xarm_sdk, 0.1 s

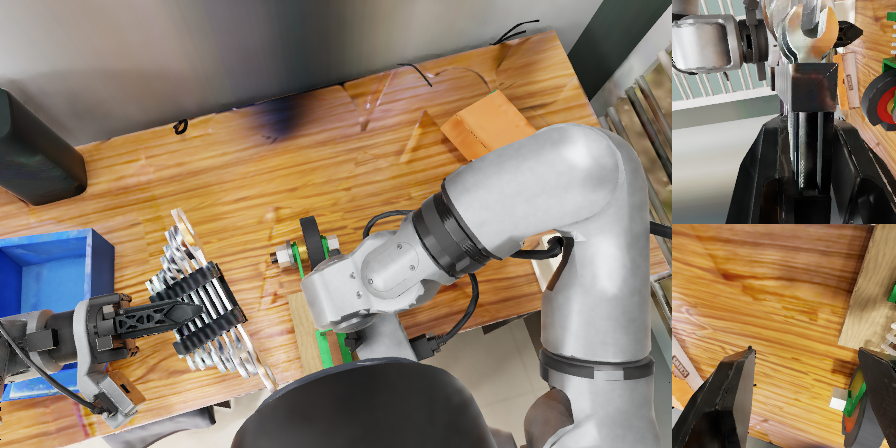R 188 -63 96, 12 -28 -95, -7 95 -29, 57. L 208 124 165, -6 -100 -3, 16 2 -99, 19. Camera 87 15 698, 30 -8 -95, -27 -96 0
right.set_servo_cartesian([187.9, -63.0, 95.8, -162.8, 5.4, -174.4])
right.set_gripper_position(606)
left.set_servo_cartesian([208.0, 123.6, 165.0, -91.6, 9.2, 176.2])
left.set_gripper_position(203)

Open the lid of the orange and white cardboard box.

right.set_servo_cartesian([192.3, -70.7, 95.6, -161.4, 5.1, -171.8])
right.set_gripper_position(699)
left.set_servo_cartesian([208.0, 123.6, 165.2, -91.6, 9.3, 176.2])
left.set_gripper_position(0)
